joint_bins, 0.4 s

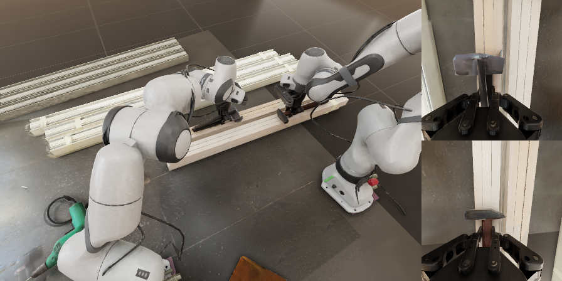R joints 65 -18 -66 -159 -32 148 -61, 372 -416 101, 0 0 -100, 100 -4 0, 27. L joints -39 42 -12 -85 10 126 37, 473 -89 98, 0 0 -100, -100 4 0, 27. Camera -158 260 979, 51 -23 -83, -42 -91 0

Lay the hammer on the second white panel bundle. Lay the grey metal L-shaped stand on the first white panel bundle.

128 129 128 128 128 129 128 20 128 129 128 129 128 127 128 20
